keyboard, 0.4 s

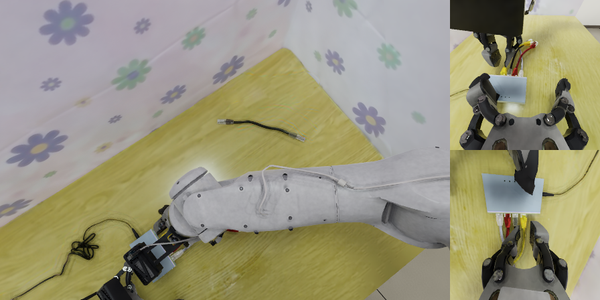R -129 725 10, -39 90 -17, -64 -13 76, 19. L -132 709 -75, 73 24 64, 66 -1 -75, 120. Camera 758, -1 96 26, 100 1 0

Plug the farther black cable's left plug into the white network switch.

R> d18 r21 w33 k1 e5 L> d1
